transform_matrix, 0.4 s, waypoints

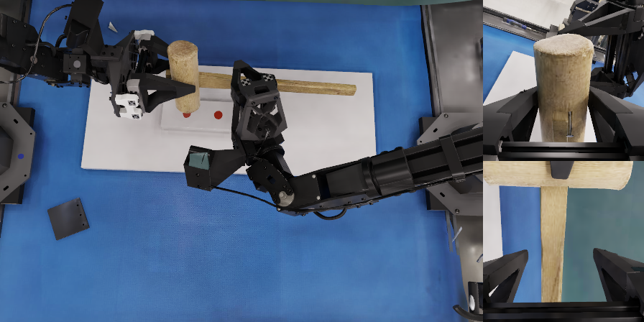R 86 -14 169, 88 33 -34, 36 1 93, 61. L 99 68 165, -5 -100 -1, -94 4 33, 40. Camera -138 -2 666, 20 -3 -98, 1 -100 4
right matrix: -0.308 0.355 0.883 0.086 0.945 0.010 0.326 -0.014 0.107 0.935 -0.339 0.169; gripper: 0.061
left matrix: 0.332 -0.942 -0.048 0.099 -0.023 0.042 -0.999 0.068 0.943 0.332 -0.008 0.165; gripper: 0.040

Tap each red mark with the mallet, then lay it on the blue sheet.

right matrix: -0.324 0.033 0.945 0.080 0.946 0.001 0.325 -0.016 0.009 0.999 -0.031 0.176; gripper: 0.062
left matrix: 0.038 -0.997 -0.063 0.101 -0.004 0.063 -0.998 0.068 0.999 0.038 -0.001 0.168; gripper: 0.000
